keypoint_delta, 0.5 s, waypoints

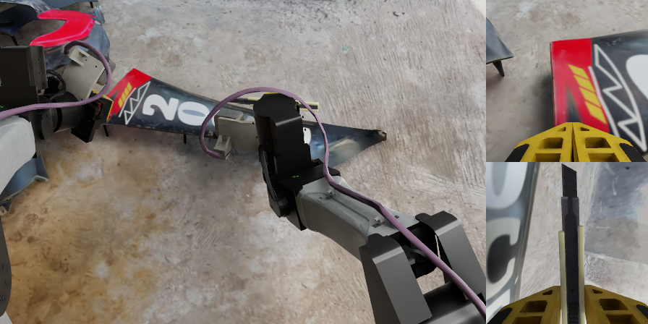R 111 745 449, 2 49 87, -14 -86 49, 15. L -177 774 462, 44 68 59, 83 -6 -55, 0. Camera 856, 7 91 42, 100 -8 0

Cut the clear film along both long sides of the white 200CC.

R444496461484435535482459510 L500516492492516489492517487
